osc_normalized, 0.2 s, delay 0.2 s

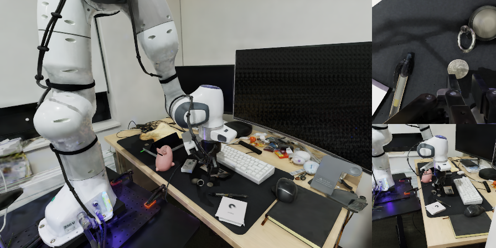R 328 -260 41, 0 0 -100, 72 69 0, 19. Camera -214 -557 488, 75 56 -35, 59 -81 -4

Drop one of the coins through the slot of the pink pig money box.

[-0.012, 0.008, -0.076, 0.000, 0.000, 0.000, 0.26]
